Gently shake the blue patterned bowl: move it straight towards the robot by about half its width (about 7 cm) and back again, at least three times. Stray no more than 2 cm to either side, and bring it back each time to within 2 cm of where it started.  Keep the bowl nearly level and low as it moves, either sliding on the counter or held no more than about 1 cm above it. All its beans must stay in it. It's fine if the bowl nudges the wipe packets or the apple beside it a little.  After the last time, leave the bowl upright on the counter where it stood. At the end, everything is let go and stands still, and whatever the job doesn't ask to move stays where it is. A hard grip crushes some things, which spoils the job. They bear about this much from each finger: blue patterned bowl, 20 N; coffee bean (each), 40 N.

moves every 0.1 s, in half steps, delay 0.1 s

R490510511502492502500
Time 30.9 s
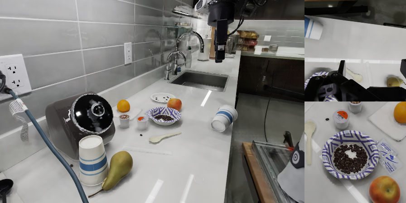C523 R554524386504596472469475408088e652451344

R478518523502482502500
R461534540505468505500
R448548556507458505500
R453544551506464503500
R448546554506460503500
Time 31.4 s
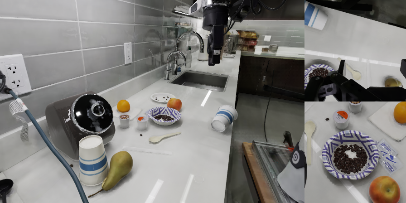C523 R549530391504597475485476404088e648449347

R444546560507456505500
R451534553508462503500
R450540555508460503500
R446546558507456505500
R453538551506462503500
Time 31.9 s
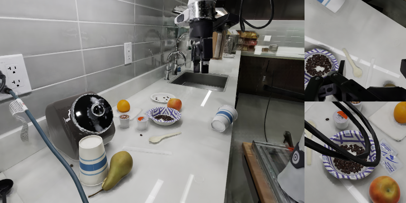C523 R542538398506598479509479403088e638446352

R453546553508460503500
R448552556508456503500
R455542549508464503500
R455548551508460503500
R450554555509456506500
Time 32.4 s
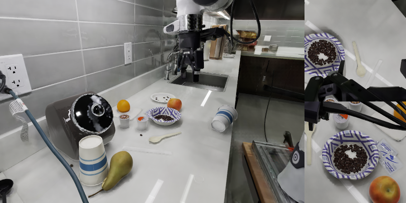C523 R535547406507598484532482407088e627445356

R458544548507462505500
R457552550508460503500
R453558553509456506500
R458548546507464505500
R458556546507462505500
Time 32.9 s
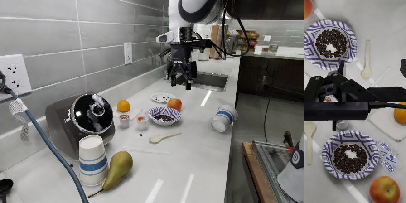C523 R529557413506599489554488417088e617445358

R454562547507458505500
R459552540505464505500
R455560539505462505500
R451566541505458507500
R456556535505464507500
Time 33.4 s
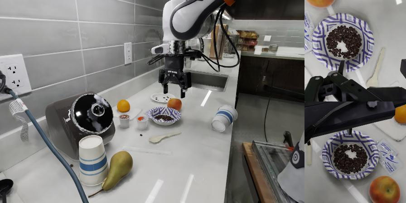C523 R524568419505600495573493432088e607447360

R460558534503466507500
R463552530503470505500
R465546531503472505500
R467540529503476505500
R472532524503480505500
